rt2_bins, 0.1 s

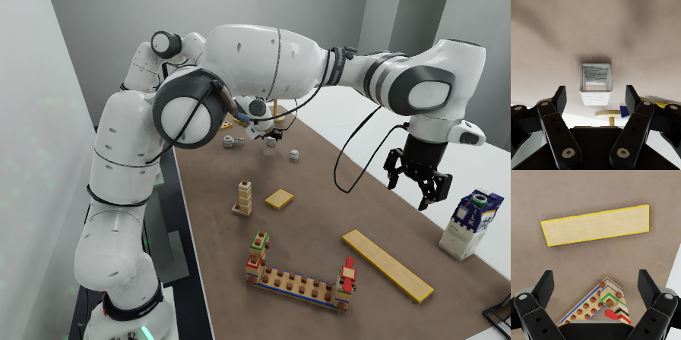R 658 -526 237, -1 0 -100, 6 -100 0, 87. L 629 272 47, 40 58 -71, -82 57 0, 70. Camera 146 -903 647, 28 80 -53, 95 -33 0

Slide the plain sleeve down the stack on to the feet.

0 128 128 128 128 128 128 0 129 129 125 128 128 127 52
